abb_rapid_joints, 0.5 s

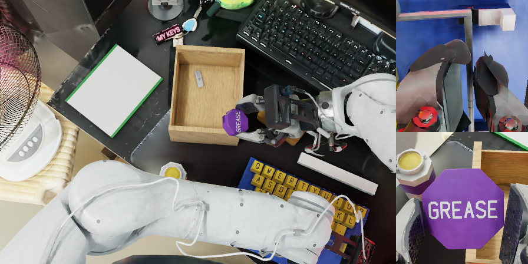R joints 0 -66 -41 -53 -45 -50 -50, 453 -29 192, -17 92 -35, 98 18 0, 49. L joints 19 -108 18 -61 27 -17 -56, 256 -196 59, -5 -21 -98, -97 25 0, 3. Camera 186 4 1079, 25 4 -97, 17 -98 0
T_ROB_R: MoveAbsJ [0.0,-65.8,-40.8,-53.1,-45.0,-49.8,-50.0], vmax, fine, tool0;
T_ROB_R: g_MoveTo 49.1;
T_ROB_L: MoveAbsJ [18.7,-108.3,17.7,-60.9,27.1,-17.4,-56.0], vmax, fine, tool0;
T_ROB_L: g_MoveTo 3.3;

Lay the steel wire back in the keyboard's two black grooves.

T_ROB_R: g_MoveTo 37.5;
T_ROB_L: MoveAbsJ [21.9,-108.9,16.6,-58.0,30.5,-18.8,-55.8], vmax, fine, tool0;
T_ROB_L: g_MoveTo 0.0;
